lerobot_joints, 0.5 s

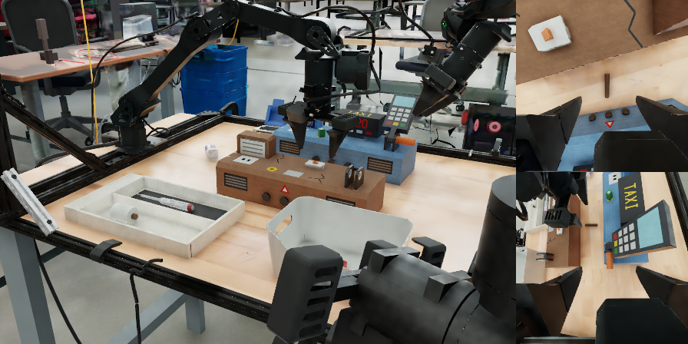R joints -47 85 65 -56 -31 -36, 162 -201 161, -20 50 -84, 96 -6 -27, 79. L joints 10 138 123 -75 -1 115, 73 -3 76, 0 0 -100, 27 96 0, 79. Camera -844 -372 426, 81 45 -38, 49 -87 -1
{"right_j1.pos": -47.2, "right_j2.pos": 85.0, "right_j3.pos": 64.6, "right_j4.pos": -55.7, "right_j5.pos": -30.6, "right_j6.pos": -35.9, "right_grip.pos": 99, "left_j1.pos": 10.4, "left_j2.pos": 137.5, "left_j3.pos": 123.0, "left_j4.pos": -75.1, "left_j5.pos": -0.7, "left_j6.pos": 115.1, "left_grip.pos": 99}

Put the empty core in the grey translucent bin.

{"right_j1.pos": -47.2, "right_j2.pos": 85.0, "right_j3.pos": 64.6, "right_j4.pos": -55.7, "right_j5.pos": -30.6, "right_j6.pos": -35.9, "right_grip.pos": 100, "left_j1.pos": 10.4, "left_j2.pos": 138.0, "left_j3.pos": 128.5, "left_j4.pos": -80.3, "left_j5.pos": -0.7, "left_j6.pos": 115.1, "left_grip.pos": 100}
